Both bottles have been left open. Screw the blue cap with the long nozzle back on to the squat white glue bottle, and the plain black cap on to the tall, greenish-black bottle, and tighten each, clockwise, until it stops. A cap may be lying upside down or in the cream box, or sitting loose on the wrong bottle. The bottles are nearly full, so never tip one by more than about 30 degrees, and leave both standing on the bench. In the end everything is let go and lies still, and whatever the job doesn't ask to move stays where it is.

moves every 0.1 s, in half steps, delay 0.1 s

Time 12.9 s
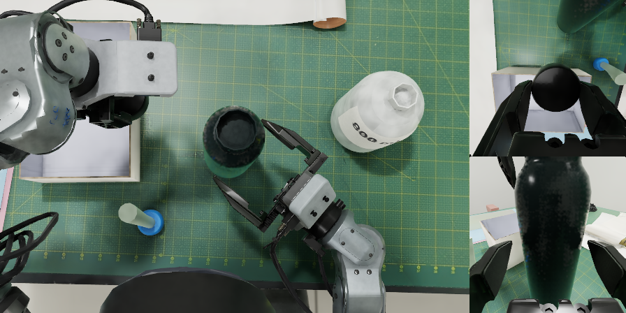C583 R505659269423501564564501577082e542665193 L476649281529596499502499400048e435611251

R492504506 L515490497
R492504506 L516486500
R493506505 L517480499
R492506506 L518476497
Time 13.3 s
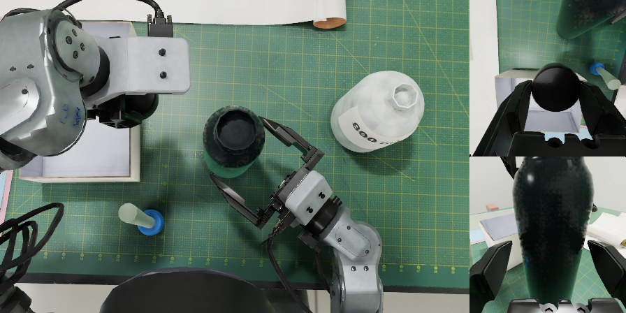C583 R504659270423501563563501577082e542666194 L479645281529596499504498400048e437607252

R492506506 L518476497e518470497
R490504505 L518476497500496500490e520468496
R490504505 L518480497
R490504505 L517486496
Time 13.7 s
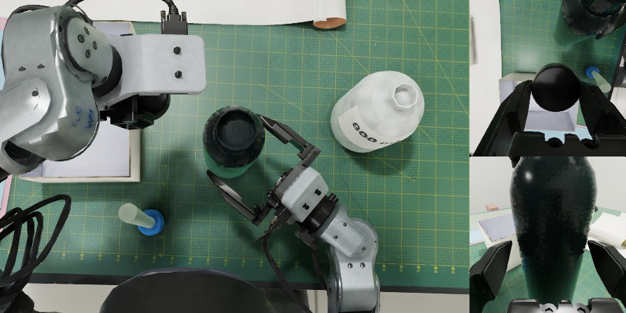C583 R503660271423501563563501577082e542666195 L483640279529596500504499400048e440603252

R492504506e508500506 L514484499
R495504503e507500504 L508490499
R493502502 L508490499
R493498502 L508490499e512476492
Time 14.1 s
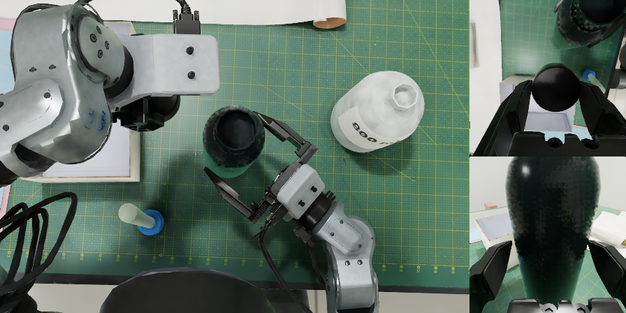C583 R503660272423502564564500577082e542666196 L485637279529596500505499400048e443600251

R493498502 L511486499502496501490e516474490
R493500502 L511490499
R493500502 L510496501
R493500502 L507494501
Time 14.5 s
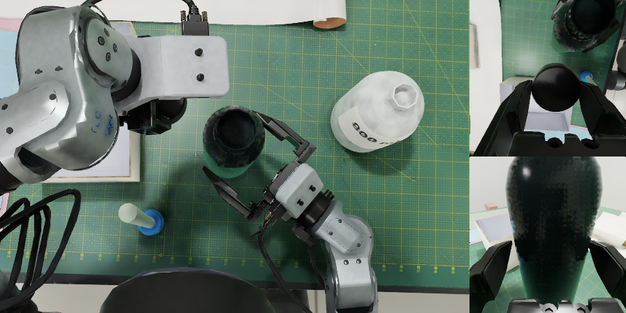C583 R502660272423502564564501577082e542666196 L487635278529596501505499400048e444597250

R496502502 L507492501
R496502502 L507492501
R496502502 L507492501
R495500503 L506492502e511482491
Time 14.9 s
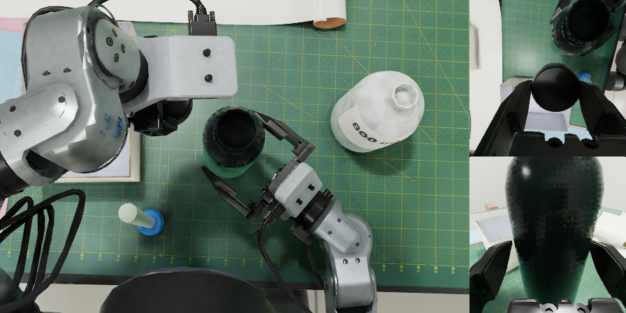C583 R502660272423502564564501577082e542667197 L489633277529596501505499400048e446596250

R496502502 L506492502e510480488
R496502502 L506494502
R499502502 L506500502
R499502502 L506496502502496501490
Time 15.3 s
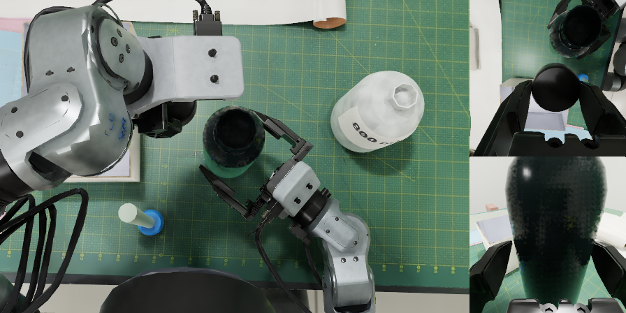C583 R501660273423501563563501577082e542667197 L490632276529596500506499400048e447593249

R499502502 L506492502
R497502503 L506492502
L506492502
R499502502500500500460 L505496504
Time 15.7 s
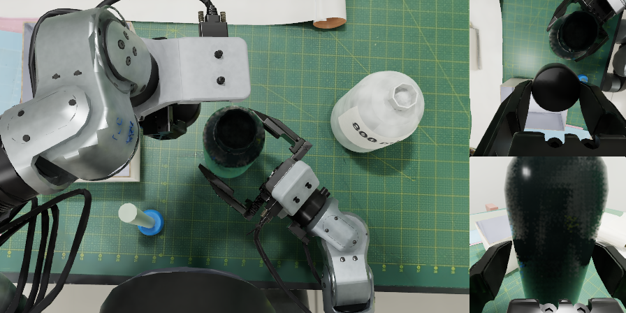C583 R501660273423501563563501577082e542667197 L491631276529596501507499400048e448593248

R500502500500500500460 L502498504
R500500500500500500460 L500498506
R498502499500500500460 L500498506
R498502499500500500460 L500500506
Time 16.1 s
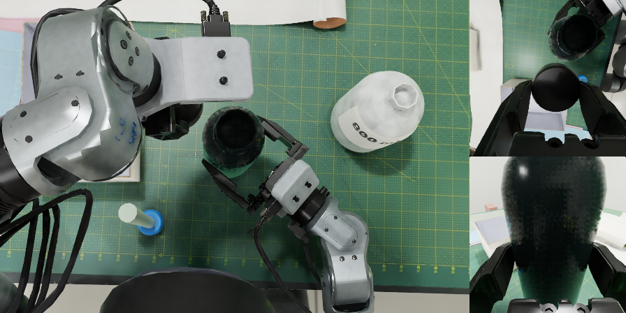C583 R501660273423501564564501577070e542667197 L491630276529596501507499400048e449592248

hold
hold
hold
hold
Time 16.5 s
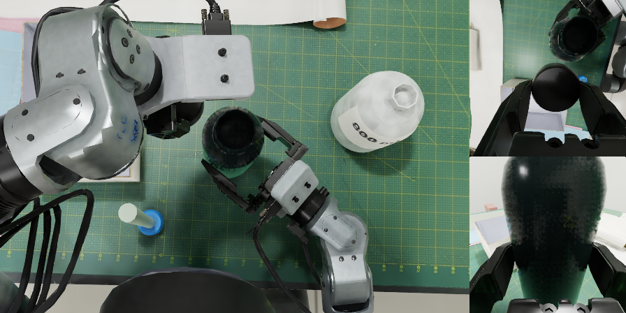C583 R501660273423501564564501577070e542667197 L491630276529596501507499400048e449592248

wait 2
L510494495
L521490491
L526484488
L529482488
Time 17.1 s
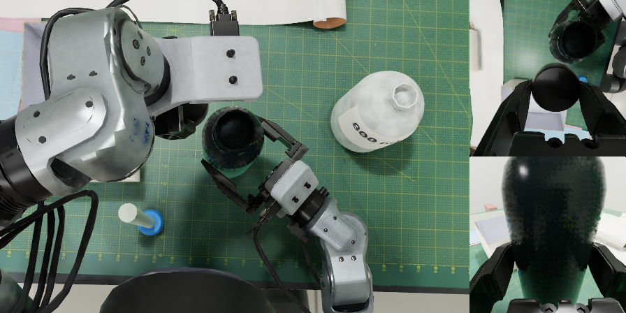C583 R501660273423501564564501577070e542667197 L493630276527596502507500400048e451591248

L530482486
L523486488
L522490487e519484487
L524496487e520484488
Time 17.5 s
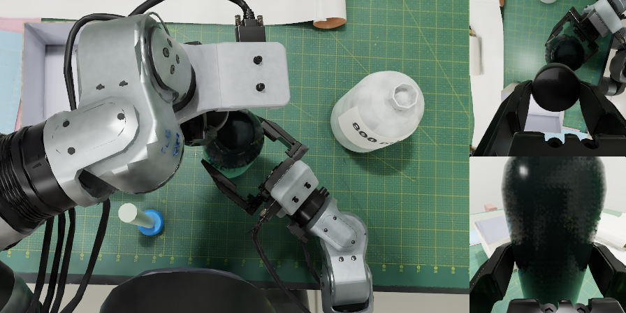C583 R501660273423501564564501577070e542667197 L498627274528596503508500400048e455590248

L530500486
L525504489
L525498489
L526496488
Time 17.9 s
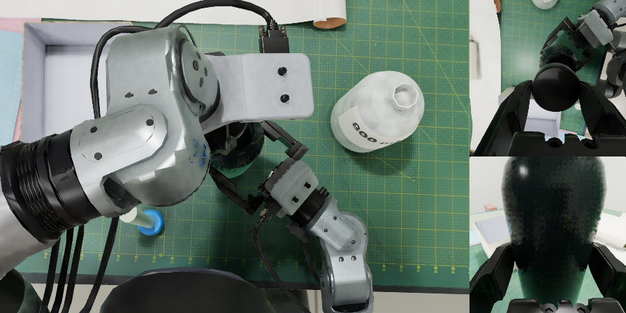C583 R501660273423501564564501577070e542667197 L502627272527596502507500400048e459588247

L522496490
L510500495
L503504497
L501510498e498496493
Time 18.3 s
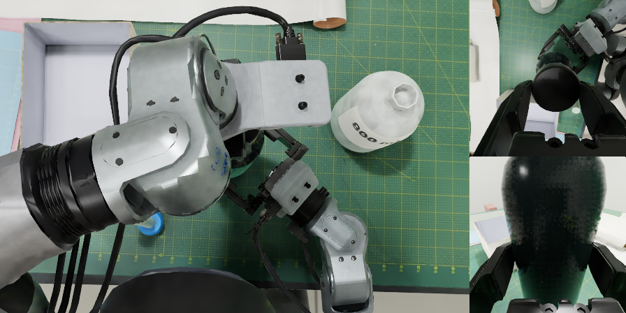C583 R501660273423501564564501577070e542667197 L505627271528596503508500400048e461588247

L500514497e497496495
L500514500
L500516500
L500516500
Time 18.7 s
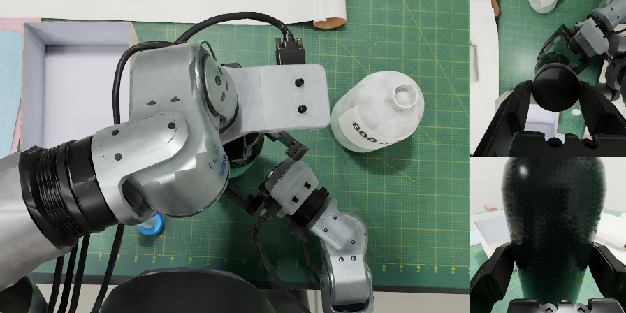C583 R501660273423501564564501577070e542667197 L505629271528596503508500400048e461587246

L500516497
L500514497
L500514497
L500514497497506500490e497498497
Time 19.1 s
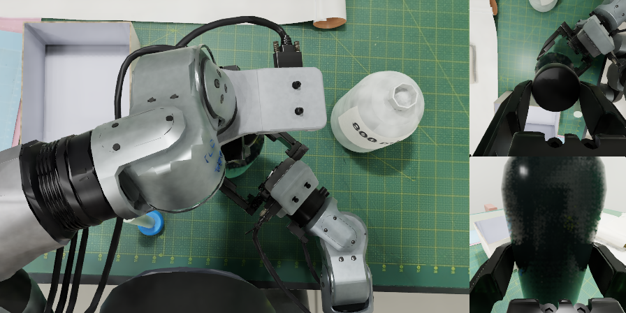C583 R501660273423501564564501577070e542667197 L505632271528596503508501400048e460588247

L500514497497512500490e494498498
L500512500500514500490
L500512500498514499490
L497512500498514499490
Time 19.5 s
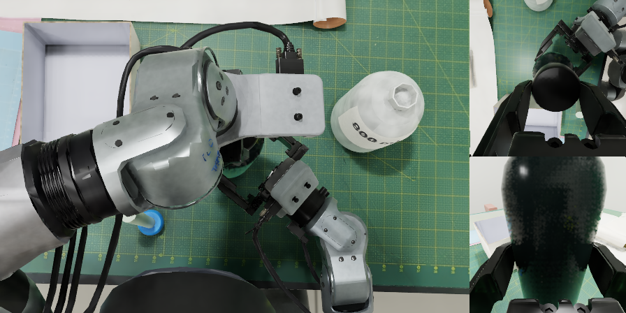C583 R501660273423501564564501577070e542667197 L505634270527596501502500400048e460588247

L498512499500514500490
L500510500500512500490
L500512500500512500490
L497512500498514499490
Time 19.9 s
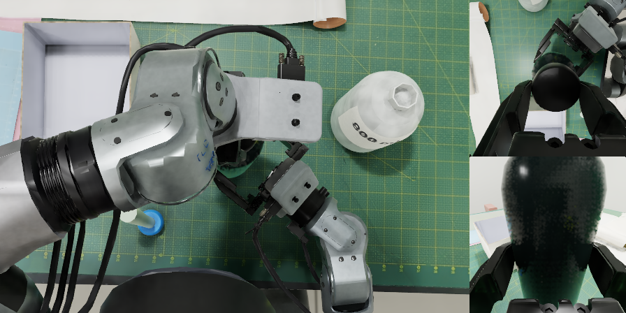C583 R501660273423501564564501577070e542667197 L505636270527596499495500400048e459589248

L497512500498516499490
L497508500500512500490
L498510499500522500490
L498514499500534500490
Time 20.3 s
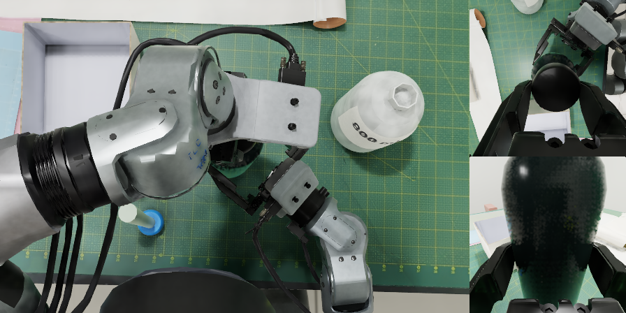C583 R501660273423501564564501577070e541667197 L505637270528596496487500401048e457590249

L498514499499530502490
L498514499500534503490
L496514499497538503490
L497514497497546503490
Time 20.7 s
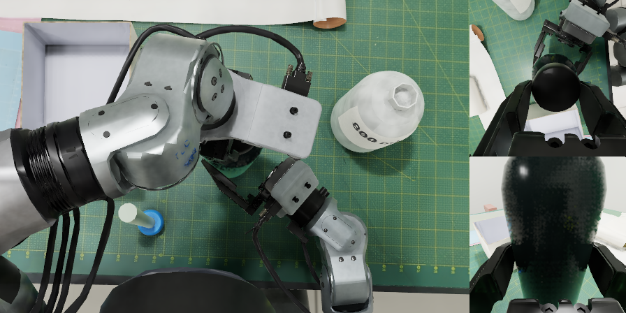C583 R501660273423501564564501577070e541667197 L505637270528596492469501405048e456591250

L497514497497548503490
L497512497497548503490
L496508499499548502490
L496506499499548502490
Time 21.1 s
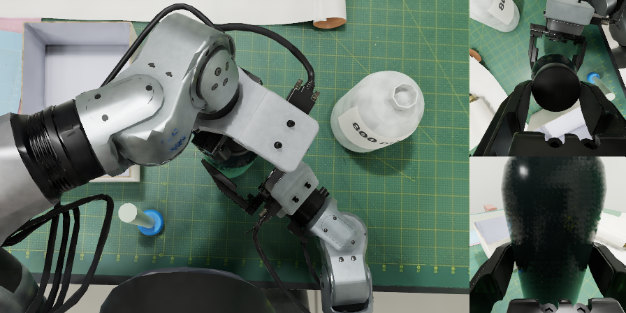C583 R501660273423501564564501577070e541667197 L505638270525596484444500417048e456594252

L497504500502548501490
L497502500502530501490
L497502500500514500490
hold
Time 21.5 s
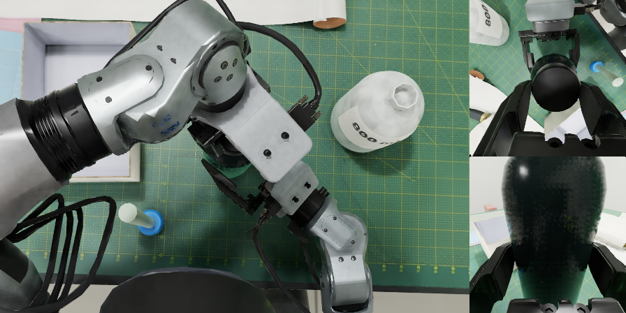C583 R501660273423501564564501577070e541667197 L505638270520596479427500432048e457596254

hold
hold
hold
L497502500500500500524
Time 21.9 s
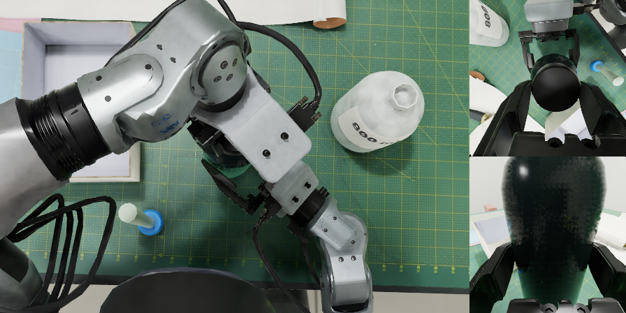C583 R501660273423501564564501577070e541667197 L505638270520596478426500432048e457596254

L497502500499500502524
L498502499499500502520
hold
hold
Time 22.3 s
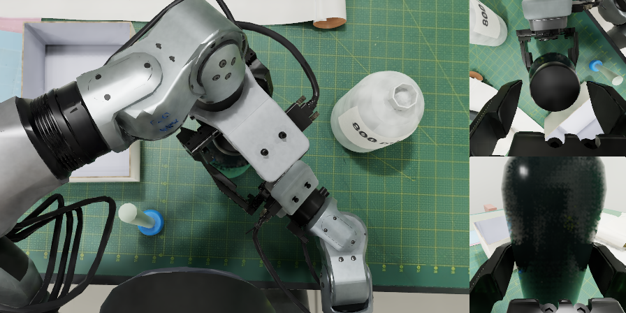C583 R501660273423501564564501577070e541667197 L504639270519596478426499432070e457596254

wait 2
L503498500502492501500
L502498501503484503500
L503500500502478504500
L501502498500476506500
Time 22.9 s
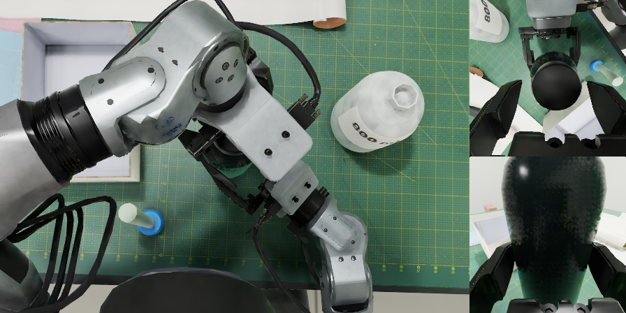C583 R501660273423501564564501577070e541667197 L504639270519596480430500429070e457595253

L501502498500468503500
L501502498499460502500
L500500497497454500500
L499500502497452500500
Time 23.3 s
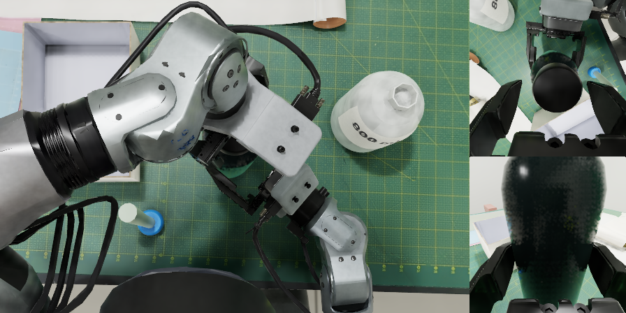C583 R501660273423501564564501577070e541667197 L505639270521597485445499417070e458593252

L500502500498454499500
L500502500500454500500
L500500497499454502500
L500500497497454500500
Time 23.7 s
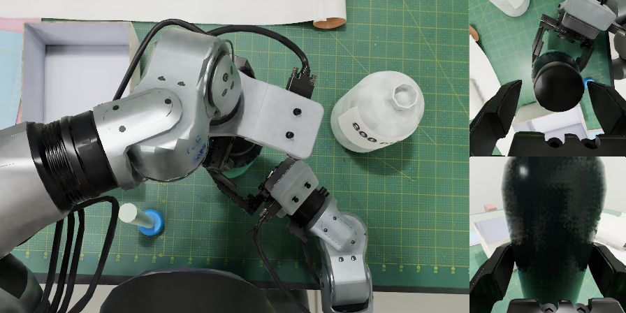C583 R501660273423501564564501577070e541667197 L505639271524597492471499404070e458592250

L498500499497454500500
L500498500498454499500
L501498498498454499500
L500498497498452499500
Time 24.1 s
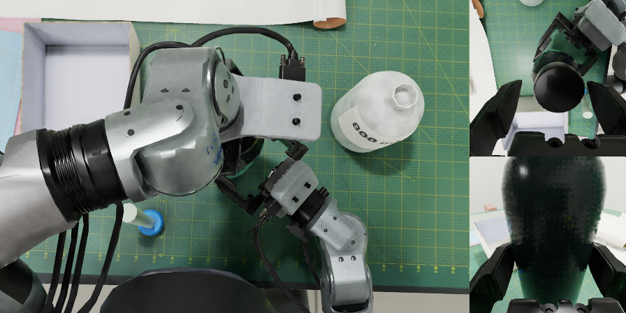C583 R501660273423501564564501577070e541667197 L505639271524597499498499400070e460591250

L500498497498470499500
L498498496497486500500
hold
hold
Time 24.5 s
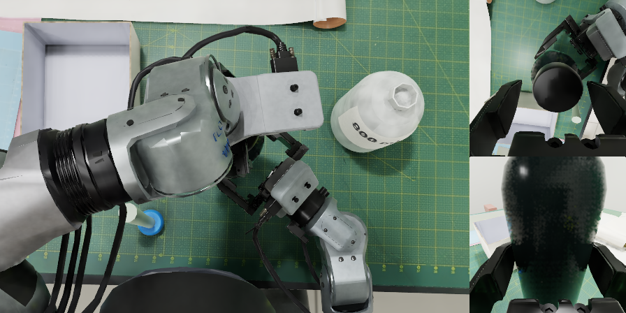C583 R501660273423501564564501577070e541667197 L505639271524597502514499401070e461590250

hold
hold
L501500498500500500460
L501500498500500500460
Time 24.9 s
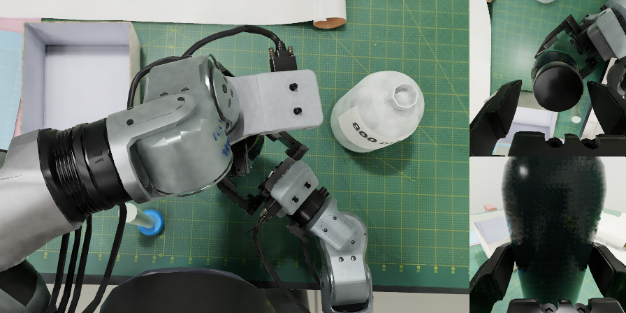C583 R501660273423501564564501577070e541667197 L505639271524597502514499401064e461590250

L501500498500500500460
L500500500500500500460
L500500500500500500460
L500500500500500500460
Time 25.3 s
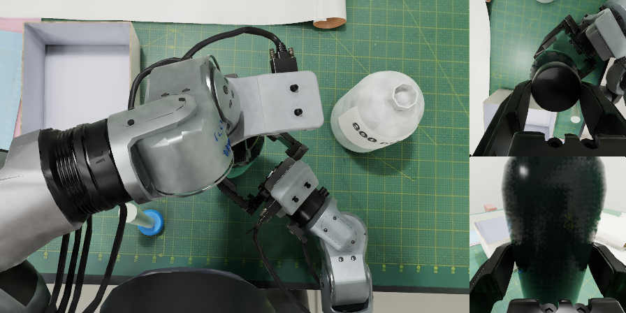C583 R501660273423501564564501577070e541667197 L505639271524597502514499401048e461590250

L500502500500516500490
L500504500500532500490
L500506500501544498490
L500508500500548500490
